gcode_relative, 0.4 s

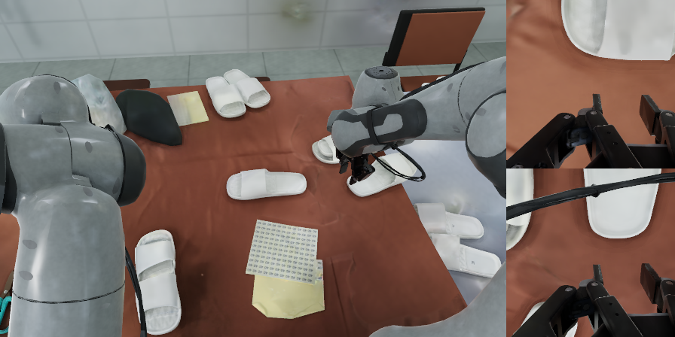R 594 -301 78, 0 0 -100, -93 -38 0, 42. L 605 545 83, 0 0 -100, -89 -46 0, 42. Camera -40 21 860, 66 -5 -75, -8 -100 0

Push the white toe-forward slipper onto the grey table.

T1 G91 G1 X0.0 Y0.0 Z0.0 A0.0 B0.0 C0.0 S42.1
T2 G91 G1 X-0.3 Y2.1 Z-0.9 A0.0 B-0.1 C1.1 S42.2
